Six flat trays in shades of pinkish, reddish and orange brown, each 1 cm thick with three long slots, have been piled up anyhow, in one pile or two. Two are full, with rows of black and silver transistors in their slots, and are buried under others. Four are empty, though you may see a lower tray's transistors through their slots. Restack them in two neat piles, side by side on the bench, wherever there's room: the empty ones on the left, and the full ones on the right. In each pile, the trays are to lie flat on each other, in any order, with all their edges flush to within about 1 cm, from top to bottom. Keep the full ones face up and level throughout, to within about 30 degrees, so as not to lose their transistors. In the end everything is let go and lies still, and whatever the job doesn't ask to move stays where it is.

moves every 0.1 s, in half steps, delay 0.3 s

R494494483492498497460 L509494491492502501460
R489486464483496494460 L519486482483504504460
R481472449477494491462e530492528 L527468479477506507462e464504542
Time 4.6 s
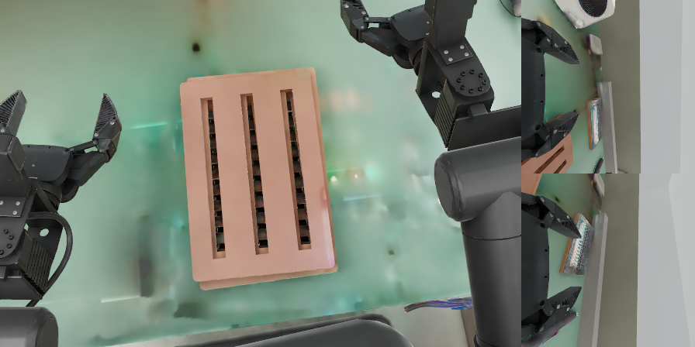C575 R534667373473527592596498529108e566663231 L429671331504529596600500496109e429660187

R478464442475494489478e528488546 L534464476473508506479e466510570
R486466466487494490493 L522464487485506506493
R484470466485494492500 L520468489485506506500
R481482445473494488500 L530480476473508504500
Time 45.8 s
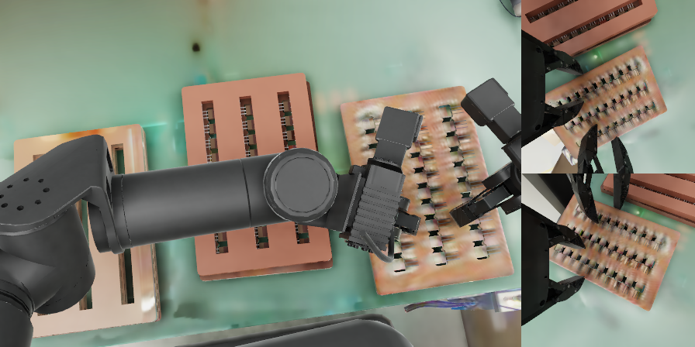C575 R572714298488599497583512555068e622601256 L536714293520597512594485469068e443635270

R456502494499498510500 L533486496499504492500
R454512494498500512500 L536492501499506492500
R465514493497500510500 L529496498497504492500
R473508490495500507500 L525494493497502492500
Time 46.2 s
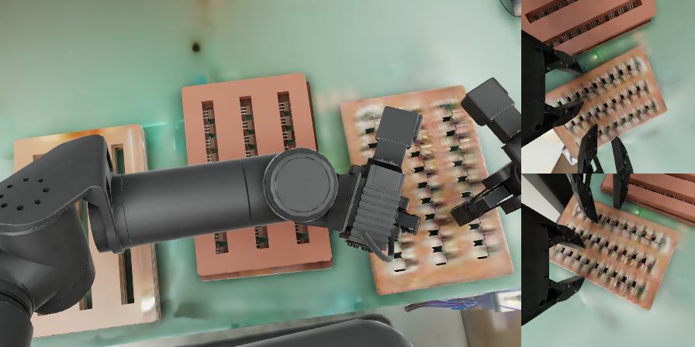C575 R572714299489599497583511555068e622601257 L536714294520597513594485468068e443635270

R495500495497500506500 L508492497497500494500
R514498498498500502500 L492494499497498495500
R514486500 L490484501
R512478504 L490478501
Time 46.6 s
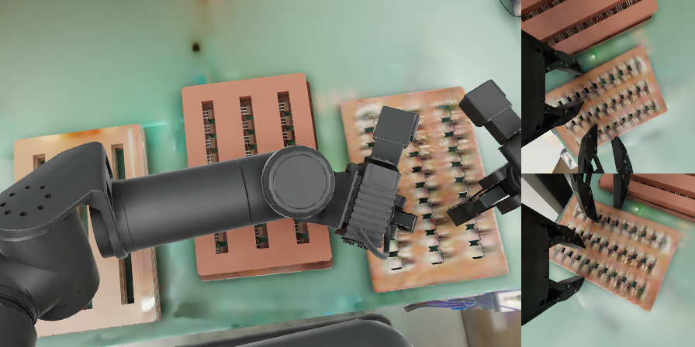C575 R572717299487599496583513554068e622602257 L535716294521597512593484468068e442637269

R493468505 L488468502
R479464505 L479462503
R456466508 L457464506498500500500
R438470510 L441468506498502502500
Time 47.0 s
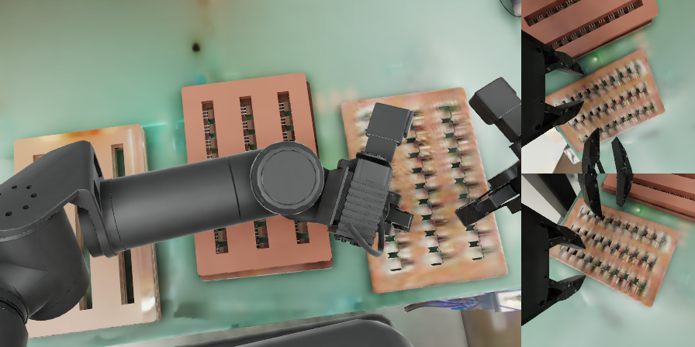C575 R574713298487599495583514554066e622601256 L533712294522597511593482468066e438636269

R449480507 L450480509
R448486509 L453484506498500502500
R438488508 L439486504
R428486510 L428486510498500502500e441470504
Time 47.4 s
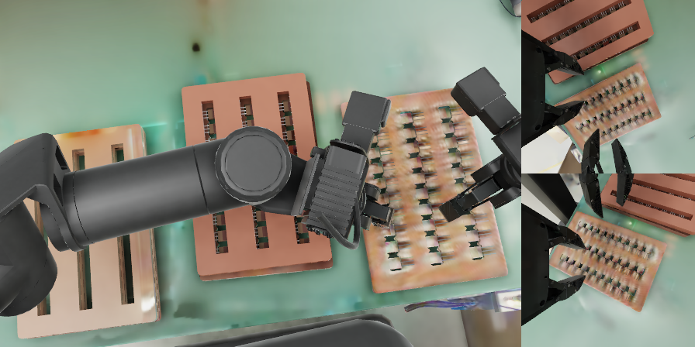C575 R564708299487599495583514554066e620601259 L524706295521597510593483468066e430633270

R430492511 L428490506495502503500e443466502
R428496510 L426494508
R428498506 L427496506498502502500
R428498506e466534530 L427496504495502503500
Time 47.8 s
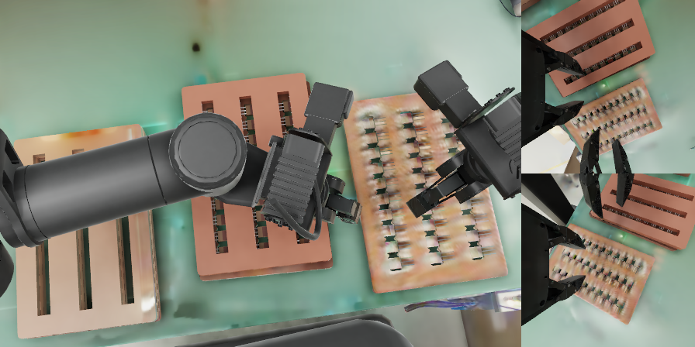C575 R552705300487599496583513554066e616605266 L511704296520598507593483469066e420630269

R428500506e464536529 L428496508
R427504502 L430498509498500502500
R429504504 L428500508496500501500
R429506504 L428500506496500501500
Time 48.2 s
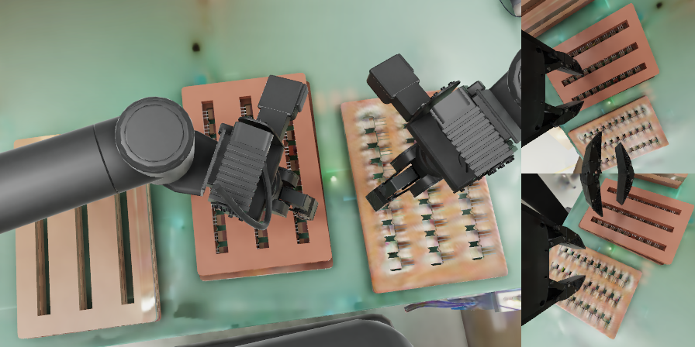C575 R537705302487599496583513554066e609610273 L496704296518598504593485468066e410625267

R433504505 L432502509497500504500
R457502502 L457500506
R467504504 L465502505
R467506506 L463504503498500502500
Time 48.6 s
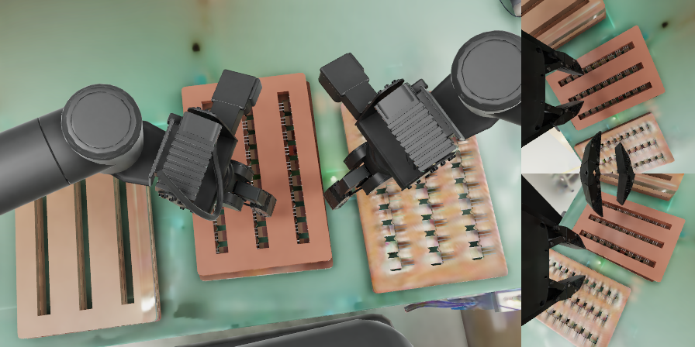C575 R523706303487599496583513554066e601615278 L481705297516599501593485468066e402622264

R466504501 L465504505
R473504502 L473502504
R479504503 L475502503
R488500502 L485500504
